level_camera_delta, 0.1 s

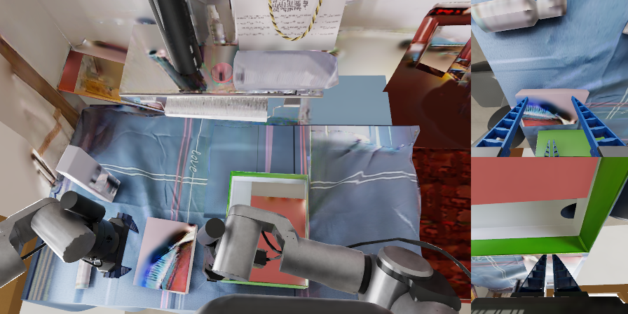R -142 876 113, -34 94 3, -11 0 -99, 10. L -335 876 131, 10 100 -1, 9 0 100, 86. Camera 935, -8 92 39, 100 8 0

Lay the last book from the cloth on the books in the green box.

R500514501500500500501 L500526501500500500499
